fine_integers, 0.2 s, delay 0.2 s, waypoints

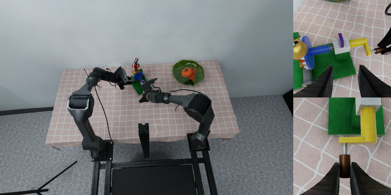R 307 -17 82, 48 18 -86, 45 -89 6, 13. L 385 89 163, 16 -75 -64, -98 -21 0, 29. Camera -187 8 1011, 46 -2 -89, -8 -100 -2
30745,-1683,8151,-28813,-7066,-8156,1336,38510,8928,16262,19020,-15321,8923,2895

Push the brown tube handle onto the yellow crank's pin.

32043,-1094,8406,-28702,-7008,-8333,0,38434,8918,16302,19072,-15362,8936,3027
